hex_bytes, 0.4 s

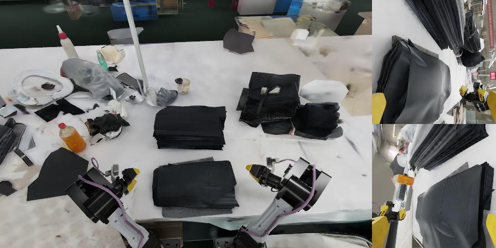R 299 815 400, -76 26 60, 43 89 16, 94. L -243 820 371, 69 31 65, 34 -94 8, 94. Camera 970, -1 76 65, 100 1 0

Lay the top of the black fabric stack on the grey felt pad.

8008047FC8008008000077FE7FD7FD80F7FE808000
